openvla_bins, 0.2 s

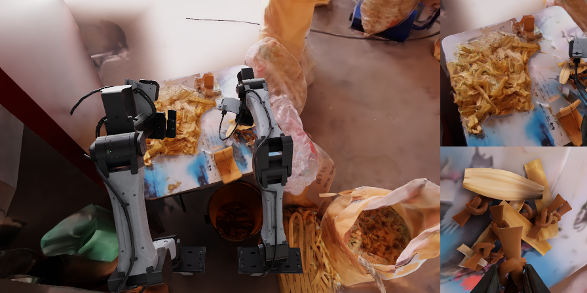R 95 -102 1044, -2 30 95, 27 -92 29, 19. L -172 -83 702, 8 -37 92, 99 10 -5, 98. Camera 974, 0 -48 -88

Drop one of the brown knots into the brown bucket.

128 128 128 128 128 128 39 128 128 128 128 128 128 255
